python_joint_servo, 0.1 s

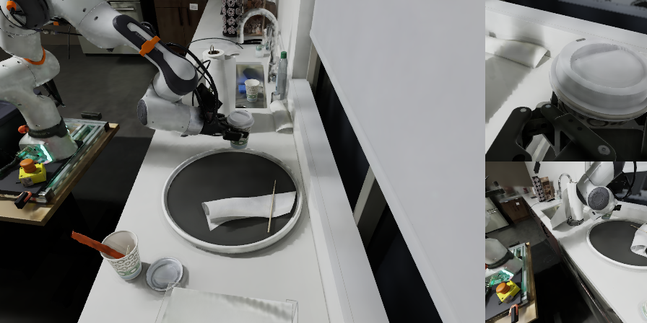R joints -16 27 8 -109 104 142 46, 750 -17 159, 74 51 -44, 57 -82 0, 77. Camera 865 -895 755, -10 76 -64, 99 13 0
arm.servo_j([-0.278, 0.465, 0.136, -1.906, 1.812, 2.486, 0.808])
arm.gripper.move(0.077)

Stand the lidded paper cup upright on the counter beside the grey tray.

arm.servo_j([-0.288, 0.439, 0.130, -1.946, 1.806, 2.461, 0.794])
arm.gripper.move(0.076)
